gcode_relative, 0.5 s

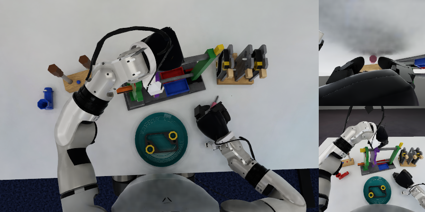R 275 -181 20, 66 -37 -66, 48 88 0, 28, tips -12 63 125, -13 99 122, -48 41 56. L 366 7 216, 28 18 -94, 22 -97 -12, 28, tips 9 58 124, 10 95 131, 47 35 55. Camera 155 15 692, 20 -1 -98, -3 -100 1

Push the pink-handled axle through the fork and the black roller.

T1 G91 G1 X4.5 Y-2.0 Z-4.2 A0.0 B-0.1 C0.2 S11.8
T1 M100 (thumb) 0.7 4.4 -1.1
T1 M100 (index) 0.9 -3.0 -0.8
T2 G91 G1 X0.0 Y0.0 Z0.0 A0.0 B0.0 C0.0 S3.2
